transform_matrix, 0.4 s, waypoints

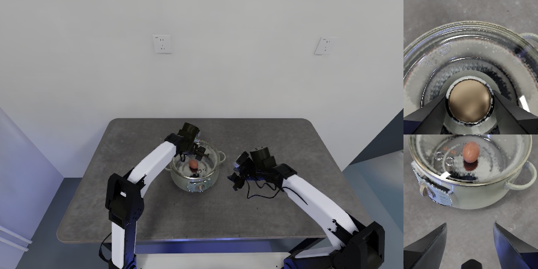R 321 -99 197, 44 52 -73, 77 -64 1, 45. L 451 58 181, 50 -26 -82, -47 -88 0, 45. Camera -120 52 884, 70 -3 -72, -2 -100 2
right matrix: 0.466 0.767 0.442 0.321 0.565 -0.642 0.519 -0.099 0.681 0.008 -0.732 0.197; gripper: 0.045
left matrix: 0.727 -0.468 0.503 0.451 -0.387 -0.884 -0.264 0.058 0.568 -0.003 -0.823 0.181; gripper: 0.045

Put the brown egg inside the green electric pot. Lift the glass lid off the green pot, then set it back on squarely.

right matrix: 0.461 0.774 0.434 0.321 0.562 -0.633 0.533 -0.096 0.687 -0.002 -0.727 0.195
left matrix: 0.734 -0.460 0.499 0.452 -0.381 -0.888 -0.257 0.060 0.561 -0.002 -0.828 0.179; gripper: 0.066
